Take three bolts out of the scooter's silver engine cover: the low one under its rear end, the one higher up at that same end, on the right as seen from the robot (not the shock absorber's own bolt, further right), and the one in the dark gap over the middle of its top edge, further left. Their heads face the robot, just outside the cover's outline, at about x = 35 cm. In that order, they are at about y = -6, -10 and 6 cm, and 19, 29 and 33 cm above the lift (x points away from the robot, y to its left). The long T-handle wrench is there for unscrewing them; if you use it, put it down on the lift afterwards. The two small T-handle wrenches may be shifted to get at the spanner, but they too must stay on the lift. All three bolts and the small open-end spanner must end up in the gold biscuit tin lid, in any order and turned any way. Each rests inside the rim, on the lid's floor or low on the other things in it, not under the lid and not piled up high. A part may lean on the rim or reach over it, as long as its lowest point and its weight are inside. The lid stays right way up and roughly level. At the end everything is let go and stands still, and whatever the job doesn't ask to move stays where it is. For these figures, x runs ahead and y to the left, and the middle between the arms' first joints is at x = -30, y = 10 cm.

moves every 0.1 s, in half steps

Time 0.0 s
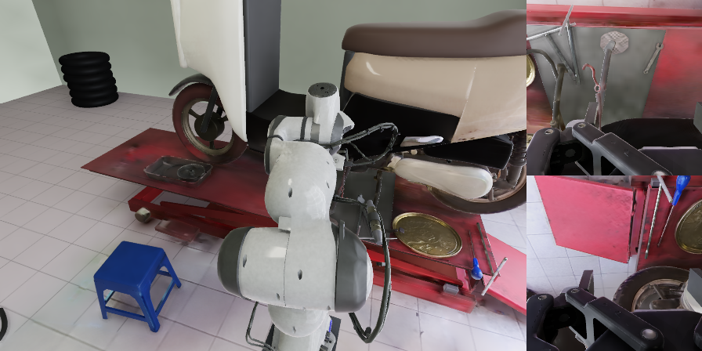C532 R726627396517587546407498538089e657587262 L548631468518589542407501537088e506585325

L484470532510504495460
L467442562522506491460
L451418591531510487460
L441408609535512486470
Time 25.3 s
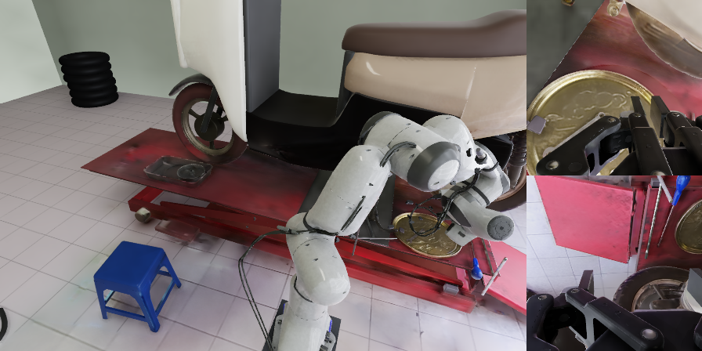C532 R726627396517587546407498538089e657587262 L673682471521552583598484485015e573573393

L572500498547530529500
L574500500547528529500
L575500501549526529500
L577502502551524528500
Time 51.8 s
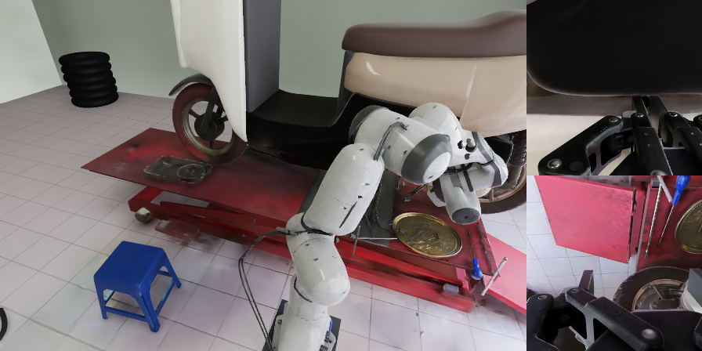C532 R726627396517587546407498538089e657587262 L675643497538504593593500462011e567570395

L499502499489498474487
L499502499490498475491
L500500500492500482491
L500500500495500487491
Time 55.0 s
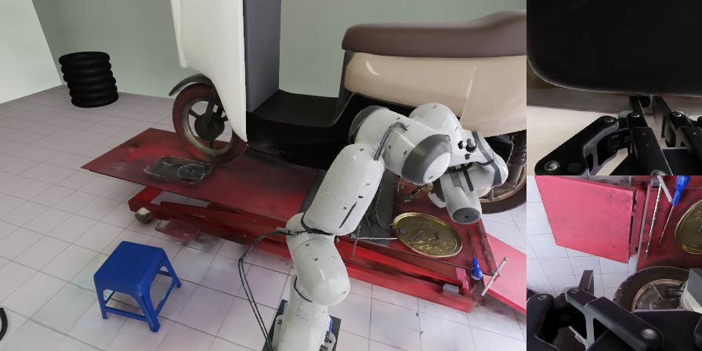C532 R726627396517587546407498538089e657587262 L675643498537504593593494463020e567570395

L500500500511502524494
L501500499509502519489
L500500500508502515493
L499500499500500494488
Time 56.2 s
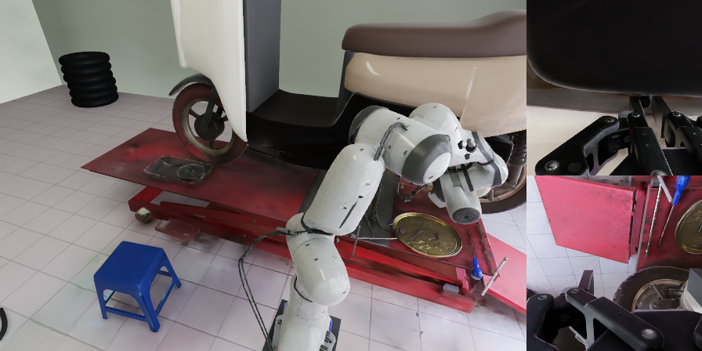C532 R726627396517587546407498538089e657587262 L675643498537504593593494463020e567570395

L500500500511502526495
L501500499509502519489
L500500500508502515493
L500500500500500494488
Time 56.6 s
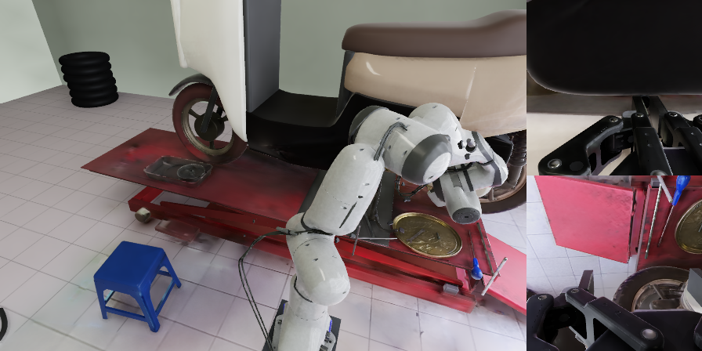C532 R726627396517587546407498538089e657587262 L675643498537504593593499463011e567570395

L500500500492500476487
L500500500492500476491
L500500500494500483491
L500500500497500492491
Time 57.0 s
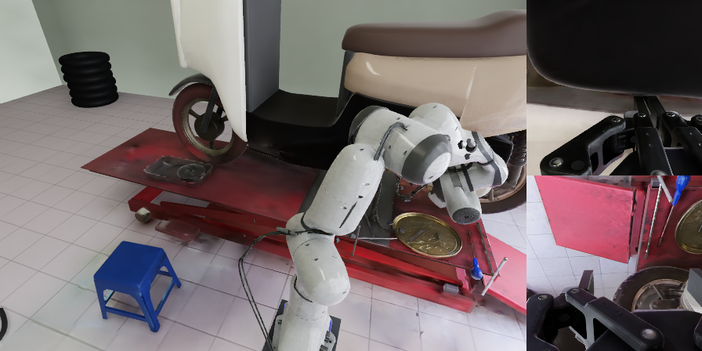C532 R726627396517587546407498538089e657587262 L675643497537504593592490463009e567570395

L500500500498500493491
L500500500505500510514
L500500500511502526500
L500500500512502528500
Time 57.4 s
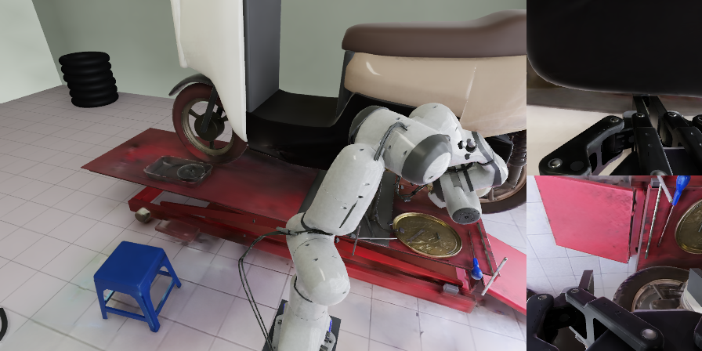C532 R726627396517587546407498538089e657587262 L675643497537504593593494463016e567570395

L500500500511502526500
L500500500508502518491
L501500499506502514490
L500502500498500493481
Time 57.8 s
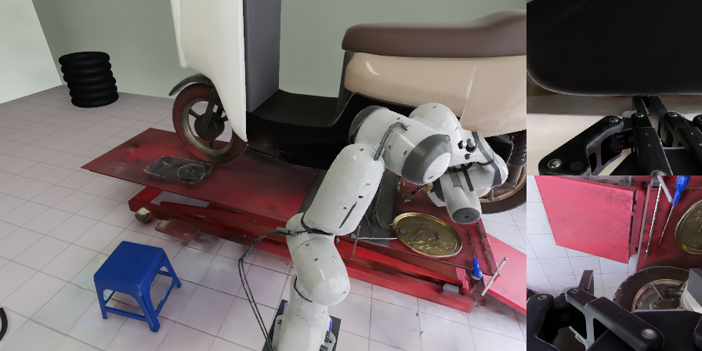C532 R726627396517587546407498538089e657587262 L675643498537504593593499463010e567570395

L500500500489500474488
L500500500489500474491
L500500500494500480491
L500500500497500489491
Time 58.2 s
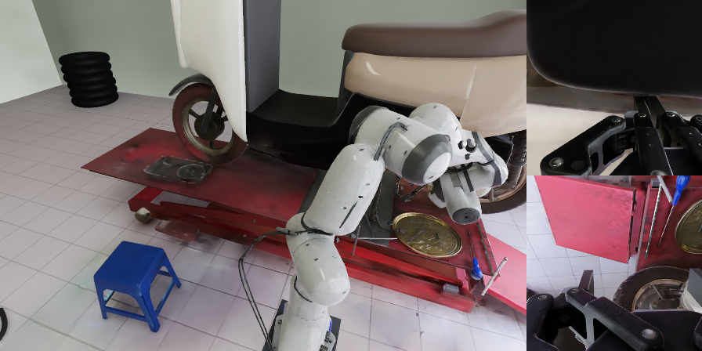C532 R726627396517587546407498538089e657587262 L675643497537504593592490463008e567570395

L500500500498500493491
L500500500505500510514
L500500500511502526500
L500500500512502528500
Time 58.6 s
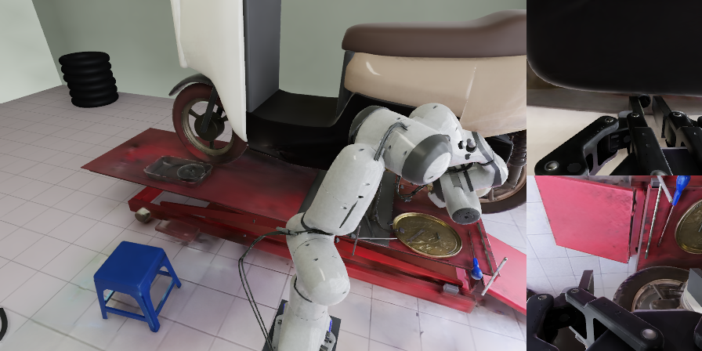C532 R726627396517587546407498538089e657587262 L675643497537504593593494463020e567570395

L500500500511502524494
L501500499508502518490
L500502500506500514493
L500502500497500492488
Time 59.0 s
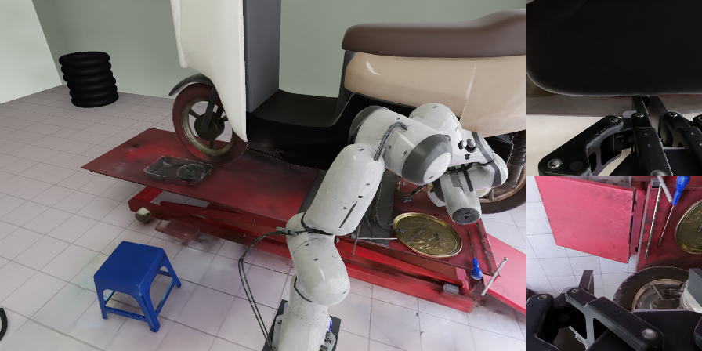C532 R726627396517587546407498538089e657587262 L675643497538504593593500462010e567570395

L500502500488498472488
L500502500489500474491
L500502500492500482492
L500500500495500487492
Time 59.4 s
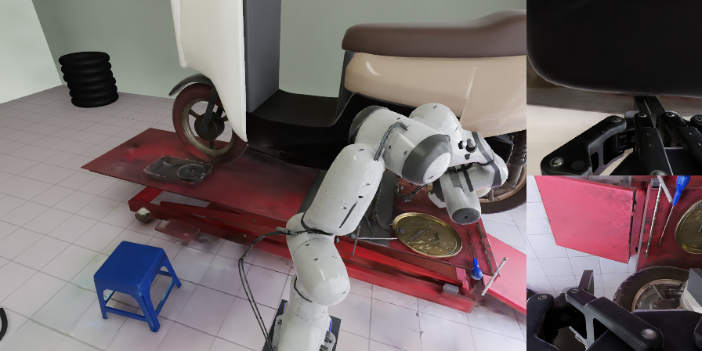C532 R726627396517587546407498538089e657587262 L675643497538504593592491463008e567570395

L500500500497500492492
L500500500503500508514
L500500500510502525505
L500500500511502526500
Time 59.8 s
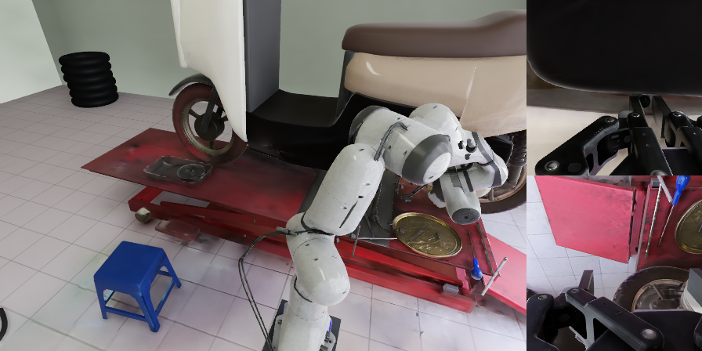C532 R726627396517587546407498538089e657587262 L675643497538504593593494463015e567570395

L500500500509500522495
L499500499505500515500
L499500499503500511500
L499502499495500490487
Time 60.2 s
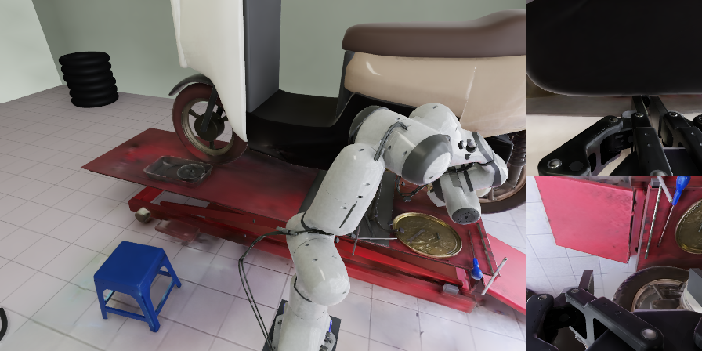C532 R726627396517587546407498538089e657587262 L675643498538504593593500462011e567570395

L499502499489498471487
L499502499489498471490
L500500500492500479492
L500500500497500489492
